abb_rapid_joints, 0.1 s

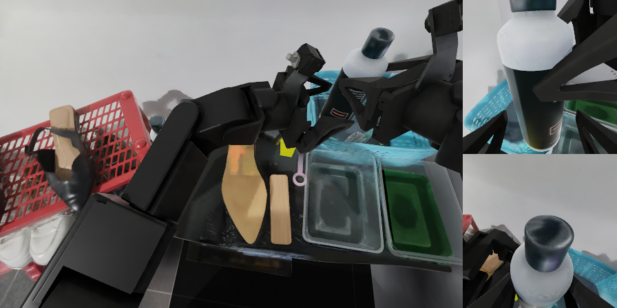R joints -30 5 12 -93 -21 16 55, 570 -60 226, 78 50 -38, 55 -84 0, 46. L joints 41 -7 -24 60 29 -51 -23, 564 -39 175, 36 -91 -21, -93 -36 0, 76. Camera 310 66 480, 44 13 -89, 14 -99 -8
T_ROB_R: MoveAbsJ [-30.0,4.6,11.9,-92.7,-21.2,16.0,54.7], vmax, fine, tool0;
T_ROB_R: g_MoveTo 46.3;
T_ROB_L: MoveAbsJ [41.2,-6.8,-24.4,60.2,29.5,-51.0,-22.6], vmax, fine, tool0;
T_ROB_L: g_MoveTo 75.8;

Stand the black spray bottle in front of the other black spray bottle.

T_ROB_R: g_MoveTo 29.7;
T_ROB_L: MoveAbsJ [41.5,-6.0,-24.6,59.3,28.6,-50.2,-22.0], vmax, fine, tool0;
T_ROB_L: g_MoveTo 75.6;
